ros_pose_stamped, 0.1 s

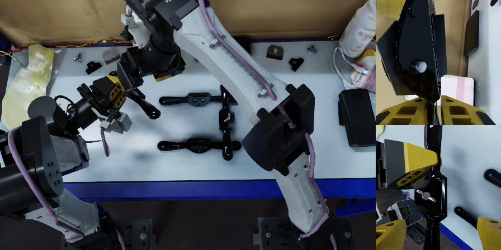R 310 123 185, -12 43 -90, 47 -77 -43, 66. L 332 185 123, 67 -74 -5, -26 -17 -95, 10. Camera -17 8 838, 33 3 -94, -1 -100 -4
right_pose: {position: {x: 0.3095, y: 0.1229, z: 0.1854}, orientation: {x: -0.941, y: -0.250, z: 0.005, w: 0.228}}
right_gripper: {position: 0.0659}
left_pose: {position: {x: 0.3321, y: 0.1855, z: 0.1230}, orientation: {x: -0.360, y: 0.629, z: -0.674, w: 0.145}}
left_gripper: {position: 0.0100}

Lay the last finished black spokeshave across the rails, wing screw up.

right_pose: {position: {x: 0.3102, y: 0.1286, z: 0.1893}, orientation: {x: -0.933, y: -0.262, z: -0.003, w: 0.245}}
right_gripper: {position: 0.0660}
left_pose: {position: {x: 0.3345, y: 0.1879, z: 0.1351}, orientation: {x: -0.333, y: 0.631, z: -0.681, w: 0.166}}
left_gripper: {position: 0.0000}
